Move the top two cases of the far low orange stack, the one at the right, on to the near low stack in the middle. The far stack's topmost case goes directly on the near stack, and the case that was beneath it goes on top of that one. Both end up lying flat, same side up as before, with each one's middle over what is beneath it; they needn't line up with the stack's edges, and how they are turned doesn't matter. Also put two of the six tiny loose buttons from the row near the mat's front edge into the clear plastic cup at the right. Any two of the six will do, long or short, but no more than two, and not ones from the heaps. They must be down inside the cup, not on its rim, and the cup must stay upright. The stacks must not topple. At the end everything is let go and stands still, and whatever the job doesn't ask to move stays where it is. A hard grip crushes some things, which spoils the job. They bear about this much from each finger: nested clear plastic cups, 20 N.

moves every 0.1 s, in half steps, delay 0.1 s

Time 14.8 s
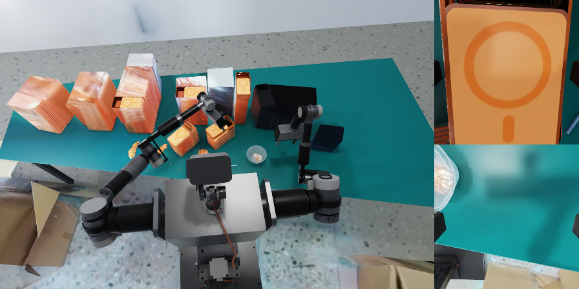C563 R587806399498600500600502508082e602802350 L499819439527596504559486420082e413758377

L500506498508500505500e509520489
L502506496504500504500
L502506496506500504500
L502504498508500505500
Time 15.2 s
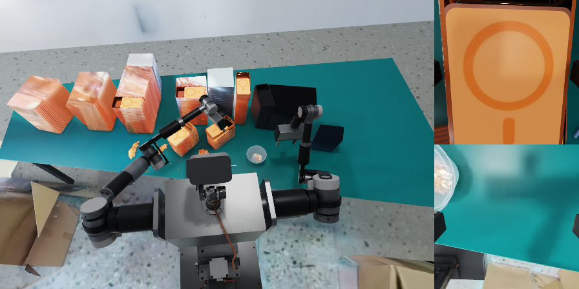C563 R587806399498600500600502508082e602802350 L499820439524597509559493420082e414760375

L500506498508500507500
L500506498508500507500
L502504498506500504500e511518489
Le511516489
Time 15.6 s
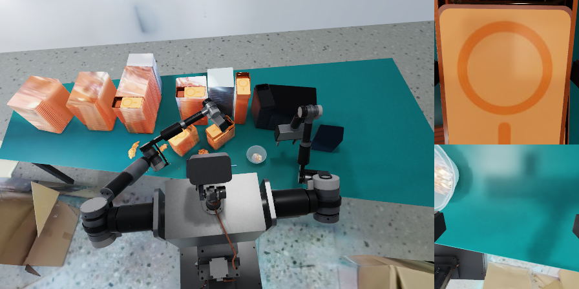C563 R587806399498600500600502508082e602802350 L499821438519597514560500420082e414761375

L502502496
hold
hold
hold
L500500500500502500490
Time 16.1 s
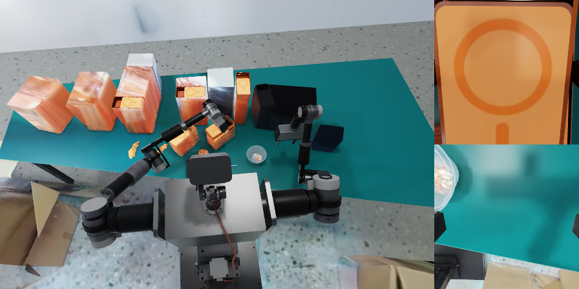C563 R587806399498600500600502508082e602802350 L499821438519597515560500420082e415763373

L500498500500502500490
L500488500500500500494
L500476500500500500495
L502470500500500500495
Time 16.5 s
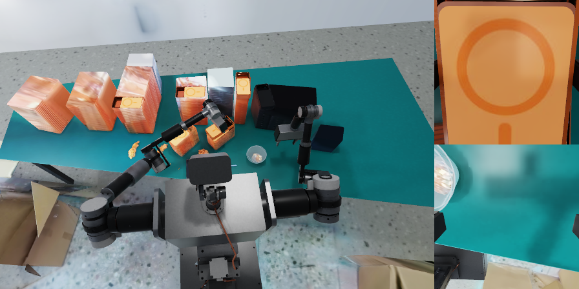C563 R587806399498600500600502508082e602802350 L499820438519597514559500419078e415763374

L502468502500500498505
L500476502
L500478502
L500474500
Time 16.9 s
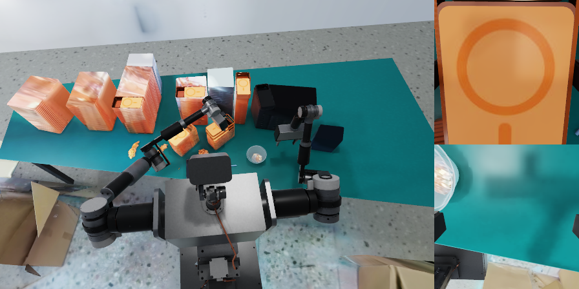C563 R587806399498600500600502508082e602802350 L499815438520597514559500419078e415761375

L500470502
L500468502
L500476502
L502488500
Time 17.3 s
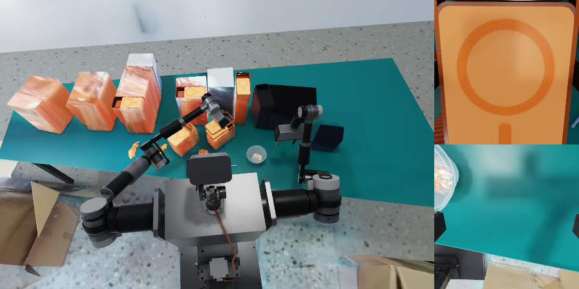C563 R587806399498600500600502508082e602802350 L499810438519597514559500420078e415759376

hold
hold
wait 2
L488500501e492504499
L458504499498496500500e464522498
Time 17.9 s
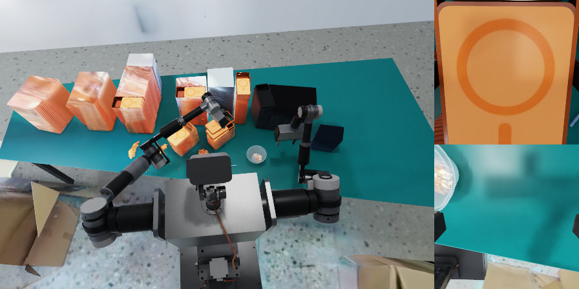C563 R587806399498600500600502508082e602802350 L499808438520597514559500419078e414759376

L416512494496492498500e430542493
L379516488496488498500e399560485
L351516480498486498500e380568474
L340512471500486498500e372566463
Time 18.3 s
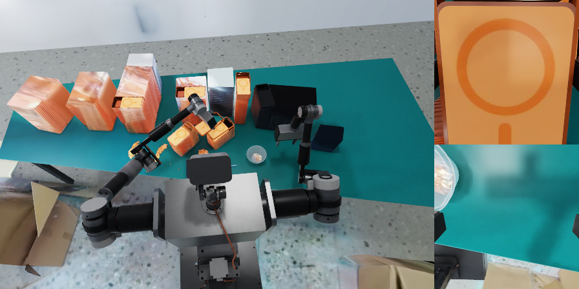C563 R587806399498600500600502508082e602802350 L480809436520597514564498423078e400767373

L342510463500488502500e377556455
L356504462502490504500e391542454
L386500466502490502500e413530460
L430500475502494502500e446518472
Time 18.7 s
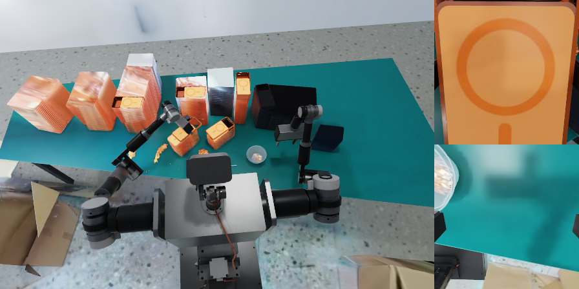C563 R587806399498600500600502508082e602802350 L449810428518597516570499429078e377777366

L473502490e479508489
L496502498
hold
hold
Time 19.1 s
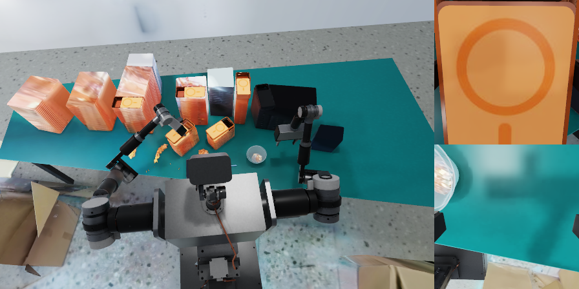C563 R587806399498600500600502508082e602802350 L443810426517597517572500430078e371779363

hold
L500504500
L500508500
L500510498
L500508500
L500508500
L500506500
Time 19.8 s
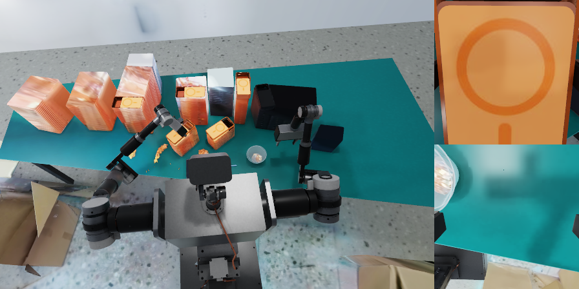C563 R587806399498600500600502508082e602802350 L443811426517597517572500430078e371780362

L500506498
L500506500
L500506500
L498504500
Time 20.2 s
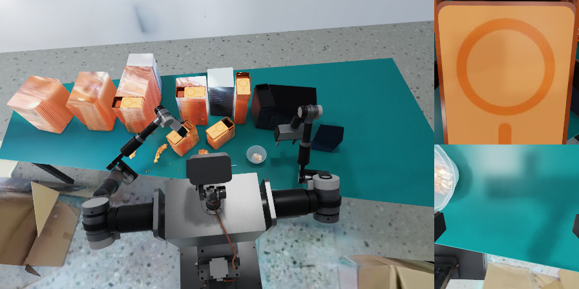C563 R587806399498600500600502508082e602802350 L443812426517597517572500430078e371780362

L500504500
L500506500
L500506498
L500506498
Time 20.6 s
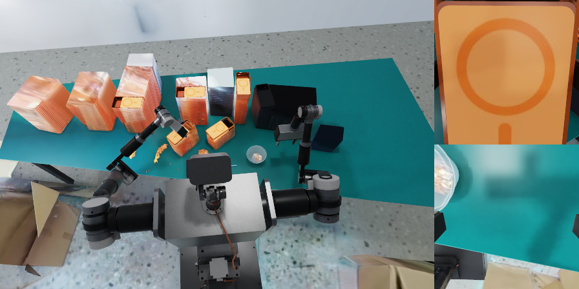C563 R587806399498600500600502508082e602802350 L443813426517597517572500430078e371781362

L500506500
L500506500
L500504500
hold
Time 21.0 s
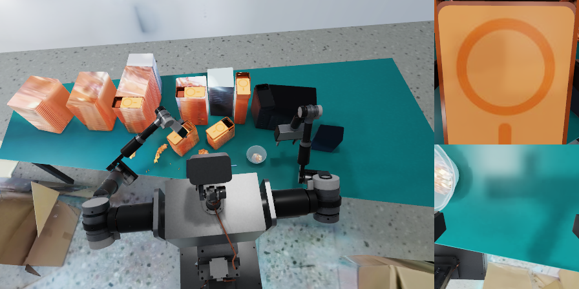C563 R587806399498600500600502508082e602802350 L443814426517597517572500430078e371781361

hold
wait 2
L500500500500500500514
L500500500500500500505
L500488500
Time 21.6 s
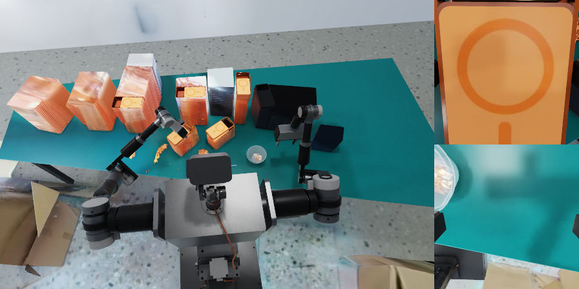C563 R587806399498600500600502508082e602802350 L443814426517597517572500430081e371781361

L500476500
L498470502
L500474502
L500486502
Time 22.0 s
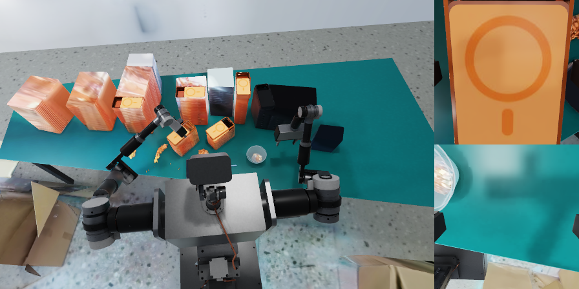C563 R587806399498600500600502508082e602802350 L442811426516597517571500430082e371780362

L500496500
hold
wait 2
L488498493498494500500e496506494
L460496473494476498500e490522477
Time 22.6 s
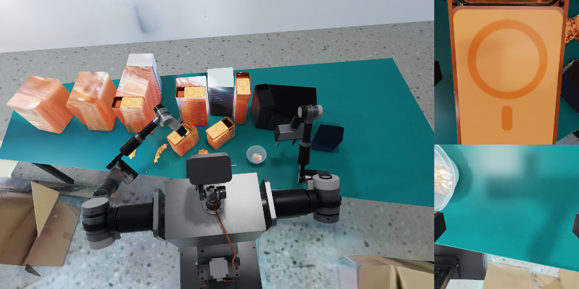C563 R587806399498600500600502508082e602802350 L442810426516597517572500431082e371780362

L427492453490458497500e483540459
L400496435488446499500e478550444
L395496427488442499500e478552438
L404498433490450499500e482544445
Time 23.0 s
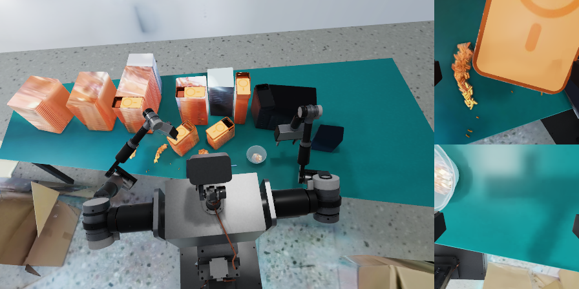C563 R587806399498600500600502508082e602802350 L426808415512598515591495458082e368787354

L439500456494468500500e488528463
L475502482498488500500e495510484
L496502496
hold
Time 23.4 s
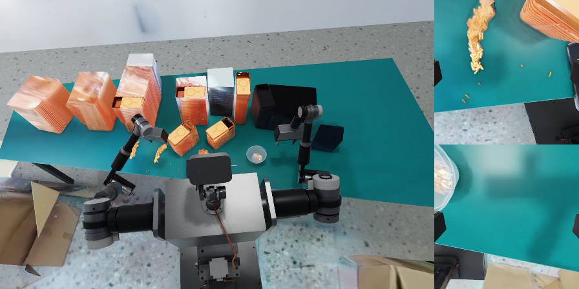C563 R587806399498600500600502508082e602802350 L415808407509599513597494477082e365792347

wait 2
L494518498496490500500e501510488
L479564487490462497500e505534456
L462618469486434497500e506560416
L446658446480418501500e508570386
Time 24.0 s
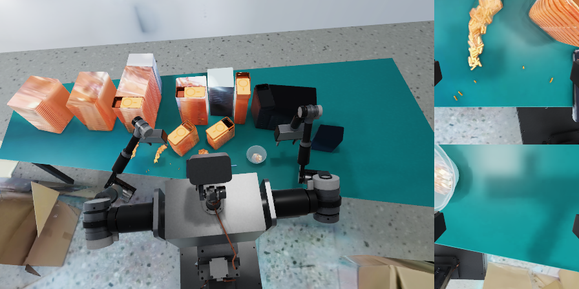C563 R587806399498600500600502508082e602802350 L412816406508599511600493497082e366797341

L437666428478416504500e510566378
L441640424481428507500e510550390
L462590441489456507500e505530426
L486538473496484504500e502512468
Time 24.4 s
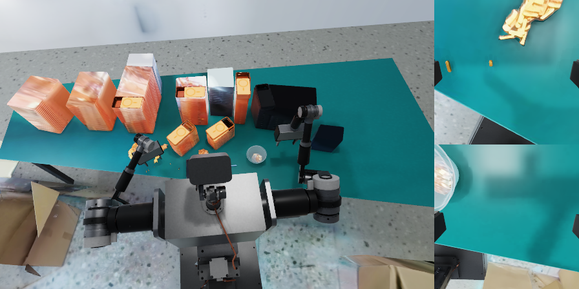C563 R587806399498600500600502508082e602802350 L400846393501600501586499550082e367808320

L498508494
hold
hold
hold
L500504500500502500460
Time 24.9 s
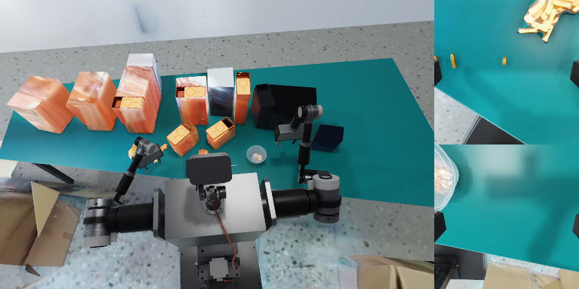C563 R587806399498600500600502508082e602802350 L399849391500600500584500554082e367809317

L500510498500502500460
L500506498500502500460
L500506498500502500468
L500508500500502500486
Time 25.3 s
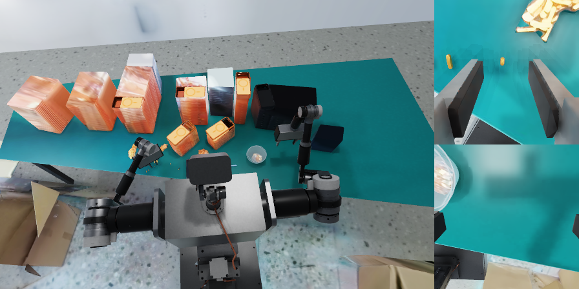C563 R587806399498600500600502508082e602802350 L399850391500600500585500553023e367810316

L500508498
L498506498
L498506498500502500500
L500506500
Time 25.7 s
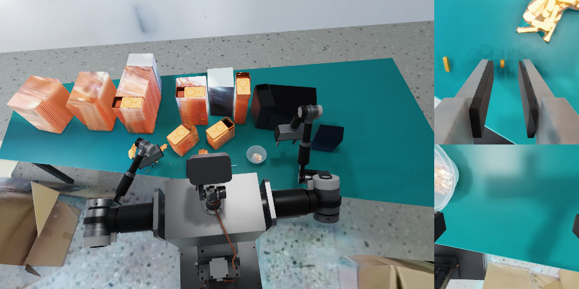C563 R587806399498600500600502508082e602802350 L399851391500600500585500552015e367810315

L500506500500502500500
L500506500
L500506498e512504495
L500504498e514504495
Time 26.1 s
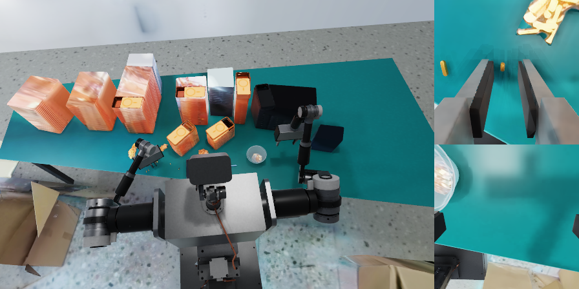C563 R587806399498600500600502508082e602802350 L399852391500600501586500551015e367810315

L502504498
L500506500
L500506500
L500504500
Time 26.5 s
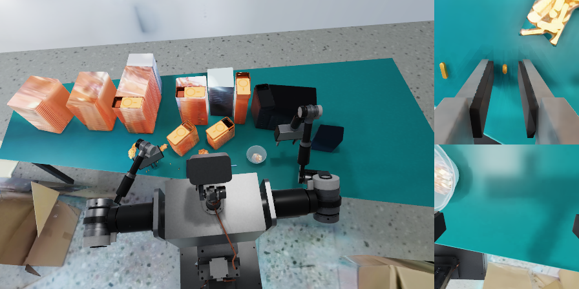C563 R587806399498600500600502508082e602802350 L399853391500600500586500551015e368810314

L500504500
L500506500
hold
hold
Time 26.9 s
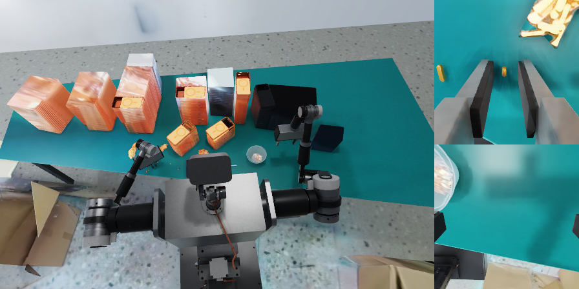C563 R587806399498600500600502508082e602802350 L399854391500600500586500551015e368810314

hold
hold
L500500500500500500486
L500500498500500500486
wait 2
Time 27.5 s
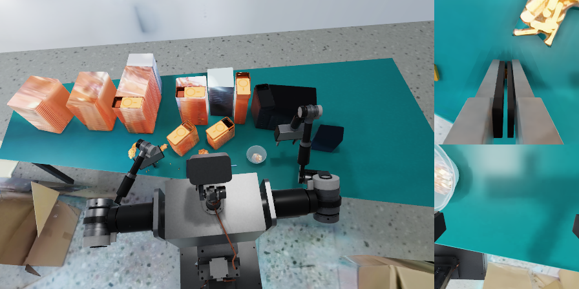C563 R587806399498600500600502508082e602802350 L400854392501600501586499551001e368810314

hold
L500488500
L500476500
L500472502
L500472502
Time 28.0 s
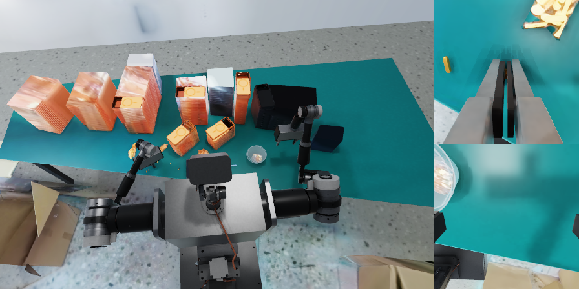C563 R587806399498600500600502508082e602802350 L399852390500600500586501551001e368810314

L500484502
L502494504
hold
hold
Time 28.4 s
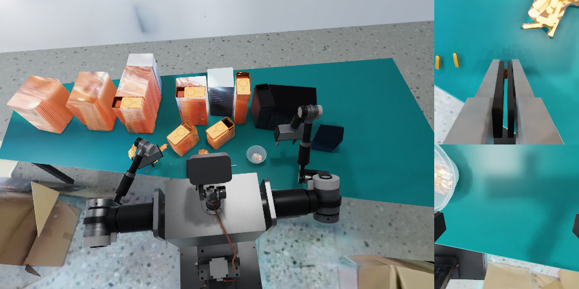C563 R587806399498600500600502508082e602802350 L399849390500600500586500551002e370810315

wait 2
L543498493499510490499e520506497
L648490476500532466499e571520489
L754464453504554438499e626528475
L797426438509562424500e655524466
L763402442513554429500e646510470
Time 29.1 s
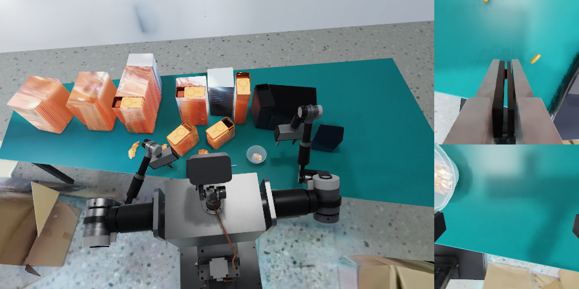C563 R587806399498600500600502508082e602802350 L435843385531595498592471525001e385814313

L671418460511534451500e600502479
L565464484505512480500e541500489
L512494497
hold
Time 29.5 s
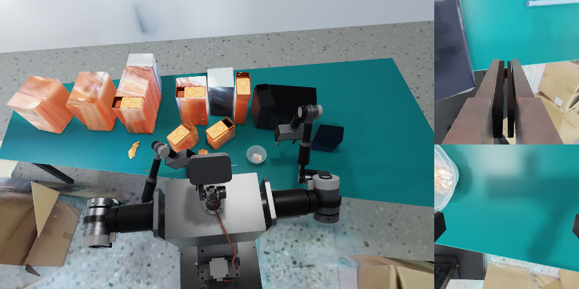C563 R587806399498600500600502508082e602802350 L466830378556583494583444503001e403815309

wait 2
L510500505502504500499e502498504
L541496517510512497499e509494519
L582490532521526493499e517488537
L619484542529538490499e524480560
